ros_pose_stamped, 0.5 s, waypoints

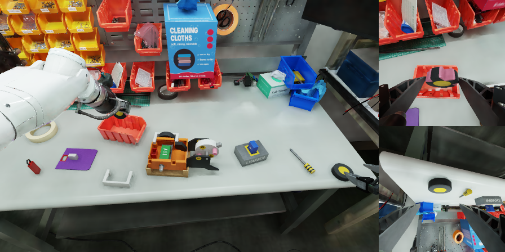R 394 -572 73, 81 18 -56, -22 98 0, 83. L 682 207 149, 50 -19 -84, -33 -94 1, 63. Camera 96 17 658, 68 -8 -73, -12 -99 0
right_pose: {position: {x: 0.3939, y: -0.5717, z: 0.0727}, orientation: {x: -0.097, y: 0.878, z: 0.050, w: 0.466}}
right_gripper: {position: 0.0831}
left_pose: {position: {x: 0.6817, y: 0.2069, z: 0.1486}, orientation: {x: 0.947, y: -0.160, z: 0.274, w: 0.053}}
left_gripper: {position: 0.0628}

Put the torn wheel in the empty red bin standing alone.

right_pose: {position: {x: 0.3938, y: -0.5716, z: 0.0725}, orientation: {x: -0.098, y: 0.878, z: 0.049, w: 0.465}}
right_gripper: {position: 0.0833}
left_pose: {position: {x: 0.7023, y: 0.2165, z: 0.0894}, orientation: {x: 0.948, y: -0.158, z: 0.271, w: 0.047}}
left_gripper: {position: 0.0221}
